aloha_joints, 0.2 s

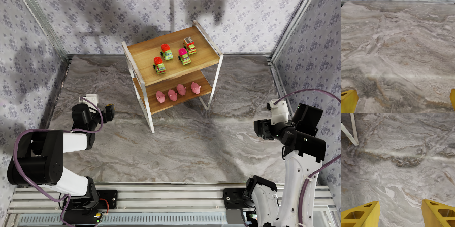R joints -24 45 46 -52 -22 -26, 228 -342 191, 69 8 -72, 14 -99 2, 40. L joints 1 88 22 40 2 -1, 380 321 69, 89 3 -45, 4 -100 2, 93. Camera -112 -4 852, 50 0 -86, -1 -100 -1
[0.025, 1.541, 0.378, 0.700, 0.028, -0.010, 1.00, -0.427, 0.791, 0.811, -0.900, -0.376, -0.455, 0.43]

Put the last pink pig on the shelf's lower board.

[0.025, 1.541, 0.378, 0.700, 0.028, -0.010, 1.00, -0.449, 0.809, 0.866, -1.020, -0.437, -0.551, 0.43]
